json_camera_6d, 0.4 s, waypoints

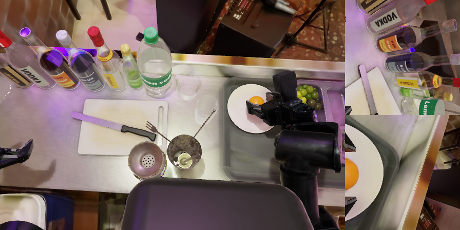R 276 -45 791, -24 -35 90, 93 -36 11, 66. L -399 38 633, 33 -55 77, 90 43 -7, 107. Camera 810, 0 -29 -96
{"right": {"position": [0.276, -0.045, 0.791], "rotation": [-0.283, -0.866, -0.412, 0.928, -0.356, 0.112], "gripper": 0.066}, "left": {"position": [-0.399, 0.038, 0.633], "rotation": [0.291, -0.714, -0.637, 0.899, 0.431, -0.072], "gripper": 0.107}}

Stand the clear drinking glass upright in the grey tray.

{"right": {"position": [0.268, -0.053, 0.744], "rotation": [-0.291, -0.855, -0.430, 0.918, -0.376, 0.126], "gripper": 0.087}, "left": {"position": [-0.399, 0.038, 0.633], "rotation": [0.291, -0.714, -0.637, 0.899, 0.431, -0.072], "gripper": 0.107}}
